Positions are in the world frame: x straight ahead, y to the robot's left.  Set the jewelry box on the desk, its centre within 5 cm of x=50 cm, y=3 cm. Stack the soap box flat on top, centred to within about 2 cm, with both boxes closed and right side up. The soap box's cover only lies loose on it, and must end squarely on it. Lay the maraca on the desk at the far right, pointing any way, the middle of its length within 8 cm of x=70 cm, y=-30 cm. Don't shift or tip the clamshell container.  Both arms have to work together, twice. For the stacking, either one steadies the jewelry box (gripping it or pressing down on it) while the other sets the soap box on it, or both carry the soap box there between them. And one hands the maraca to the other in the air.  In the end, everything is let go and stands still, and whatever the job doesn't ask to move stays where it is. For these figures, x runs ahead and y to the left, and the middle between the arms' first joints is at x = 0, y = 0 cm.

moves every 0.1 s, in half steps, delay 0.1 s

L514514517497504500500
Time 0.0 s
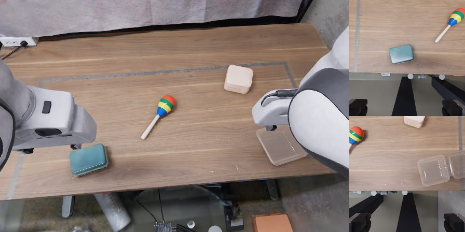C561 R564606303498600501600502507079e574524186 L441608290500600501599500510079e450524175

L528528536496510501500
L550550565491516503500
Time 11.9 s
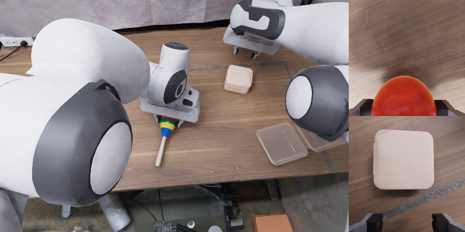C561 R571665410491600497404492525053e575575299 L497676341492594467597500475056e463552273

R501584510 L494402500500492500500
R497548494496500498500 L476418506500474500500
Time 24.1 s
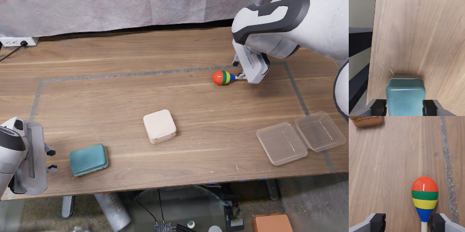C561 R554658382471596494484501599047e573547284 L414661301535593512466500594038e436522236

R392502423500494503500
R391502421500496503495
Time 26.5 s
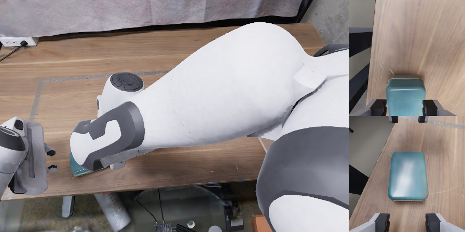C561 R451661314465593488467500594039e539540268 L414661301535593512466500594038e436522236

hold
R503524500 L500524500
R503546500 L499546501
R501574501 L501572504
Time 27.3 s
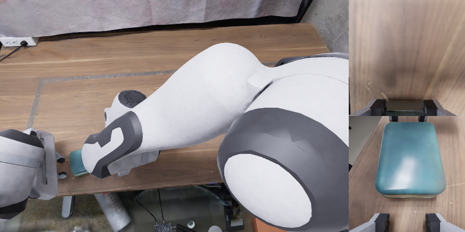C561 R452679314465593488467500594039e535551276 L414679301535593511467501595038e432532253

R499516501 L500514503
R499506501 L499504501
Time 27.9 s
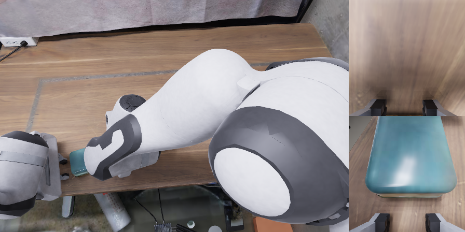C561 R451683314465593488467500594039e533554277 L414683301535593511467501595038e430534256

hold
hold
hold
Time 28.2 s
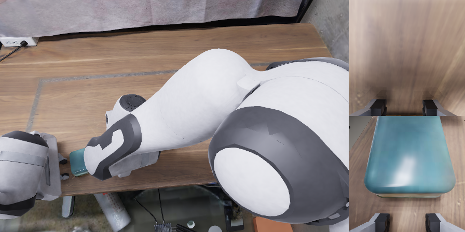C561 R451683315465593488467500594039e533554277 L414683301535593511467501595038e430534256

R499498499 L503496503
R496494498 L503494503
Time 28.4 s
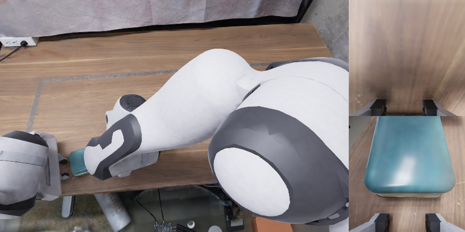C561 R451683314465593488467500594039e533554277 L414683301535593512467501595038e430534256

R487494495 L513494505
R482496492 L520496506
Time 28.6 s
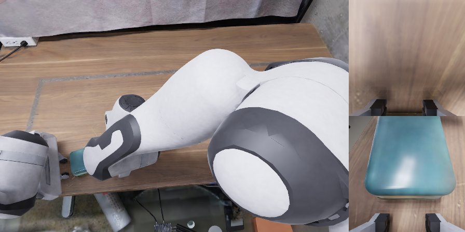C561 R450682314465593488467500594039e533554277 L415682302535593512467500595038e431534256

R482498492 L522498506
R485500495 L518498505
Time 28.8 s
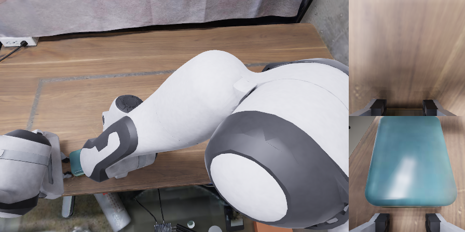C561 R449682313465593488467500594039e532554276 L417682302536593512467500595038e431534256

R490502498 L511498503
R490502498 L511498500
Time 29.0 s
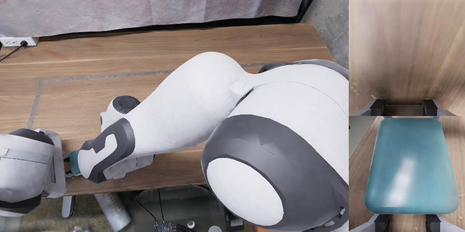C561 R448682313465593488467500594039e531554276 L417682303535593512467500594038e432534256

R490480498 L511478500
R492458497 L511456500
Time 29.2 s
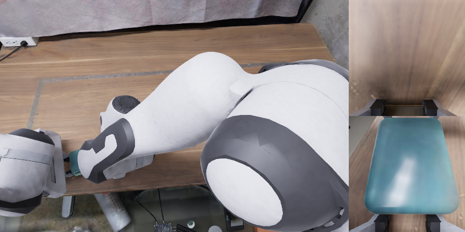C561 R448682313465593488467500594039e531553276 L417682303535593512467500594038e432533255

R492428497 L511430500
R495416494 L514422498
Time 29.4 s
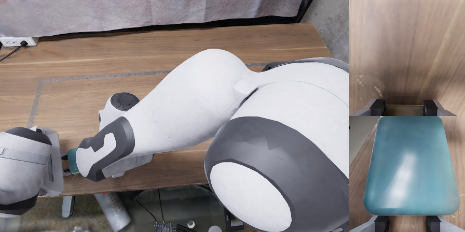C561 R448675314466593488467500594039e533549273 L417675303534593513467499594038e434529249

R495428494 L513432496
R495442494 L513442496
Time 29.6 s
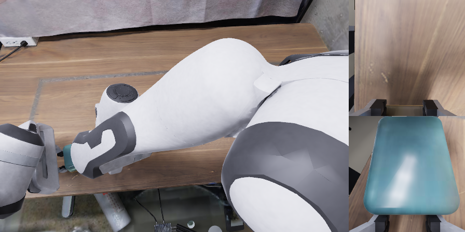C561 R448667314466593488467500594039e535545270 L417667303534593513467499594038e436525243

R492472494 L513472496
R492488494 L511490498
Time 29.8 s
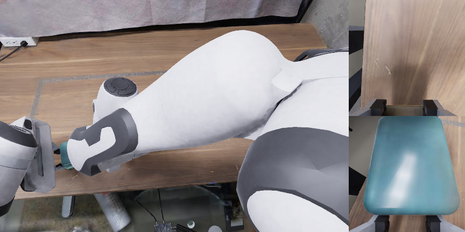C561 R448663314466593488467500594039e536543269 L417663303534593513467499594038e437523239

R492500494 L513504499
R492498497 L511502500
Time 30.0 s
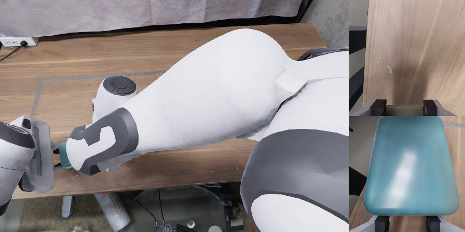C561 R448664313466593488467500594039e536542269 L417663303535593512467500594038e437523238

R492496497 L511500500
R492496497 L511500500
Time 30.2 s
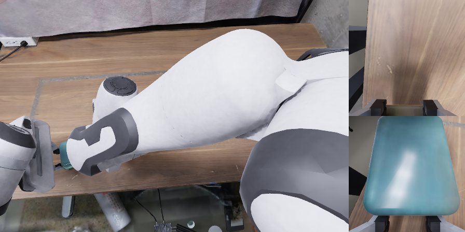C561 R448664313466593488467500594039e537542269 L417663303535593512467500594038e437523238

R492496497 L511500500
R492496497 L511500500
R492496497 L511500500
R492496497 L511500500
R492496497 L511500500
R492496497 L511500500
R492496497 L511500500
R518496511 L535500514
R543496526 L561500528
R572494542 L590500544
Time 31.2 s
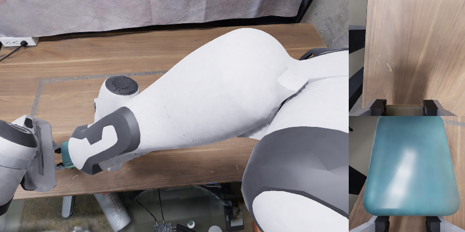C561 R451664315466593488467500594039e538542269 L420663305535593512467500594039e438523239

R579492544 L595502546
R579492544 L596502547499498499500
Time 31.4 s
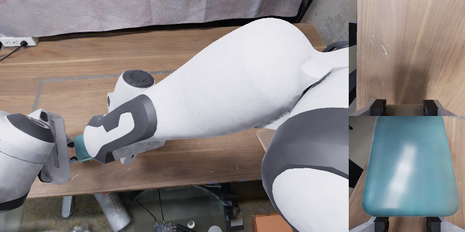C561 R462664321466593488467500594040e544540271 L431663311535593512467500594039e441524241

R578492542498498504500 L596502547
R578494542 L596502547
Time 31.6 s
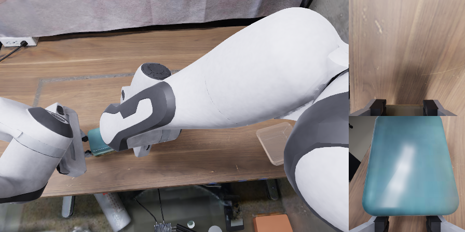C561 R471664326466593488466500594040e549539272 L441663316535593513466500594039e443525243

R579494544 L596502547
R578494542 L595502549
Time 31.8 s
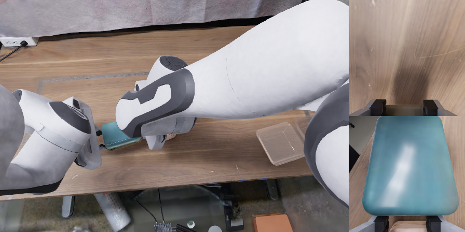C561 R481664332465593487466500594040e553539273 L450663321535593513466500594039e446526246

R578494542 L595502549
R576494544 L596502547500498500500
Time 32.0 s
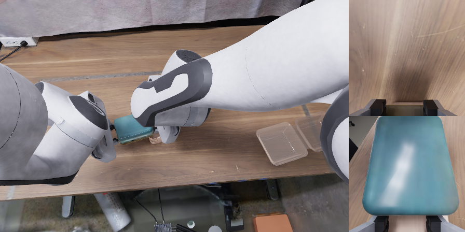C561 R490664336465593487466500594040e557538274 L459663326535593513466500594039e449527248

R578494545500498500500 L596500547
R555508533 L574514535
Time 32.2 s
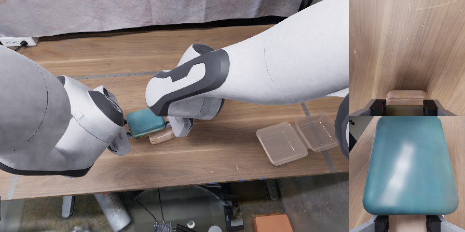C561 R499664341465593487466500594040e561538274 L469663330534593514465499594039e452529251

R535522522 L553528527
R504530507 L524534511
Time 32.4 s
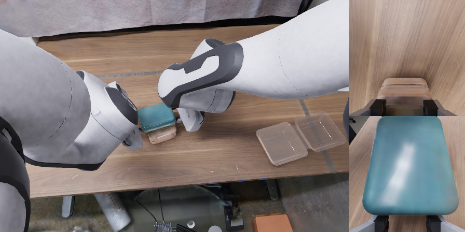C561 R504666344466593487465500594040e563539276 L473666333534593513465500594039e453532255

R496526501 L514526506
R490510498 L508508503
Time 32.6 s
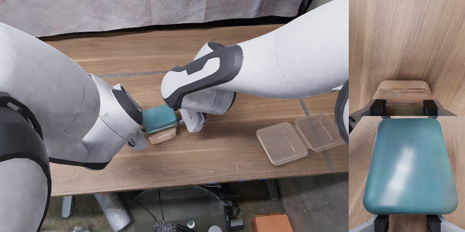C561 R505669344465593487465500594040e563541278 L474669333534593513465500594039e454533257

R490500498 L508500503
R496498501 L504498502
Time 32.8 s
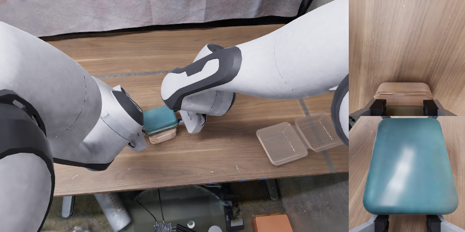C561 R505669344465593487465500594040e563541278 L474670333534593513465500594039e454534258

R501498501 L499498499
R513498505 L489498494
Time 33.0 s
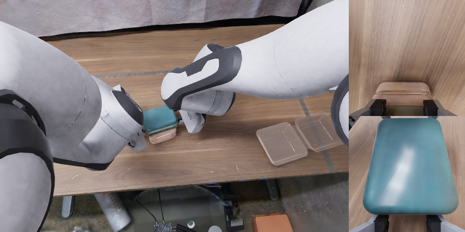C561 R505669345465593487465500594040e563541278 L474670334534593513465500594039e454534258

R524500508 L478498491
R520500506 L483498491
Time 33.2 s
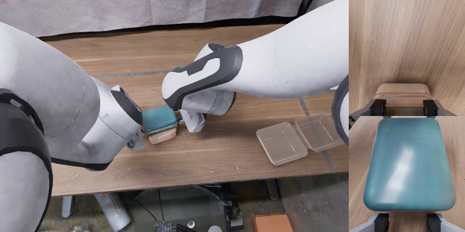C561 R507669346465593487465500594040e564541278 L472670333534593513465500594039e453534257

R506498500 L496496496
R494498497 L504498499
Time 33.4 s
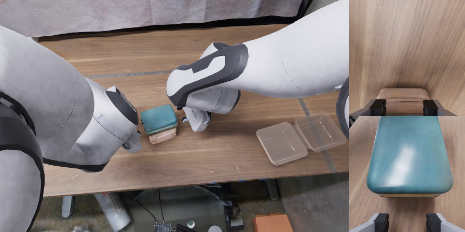C561 R508669346465593487465500594040e564541278 L471670332535593513465500594039e452533257

hold
hold
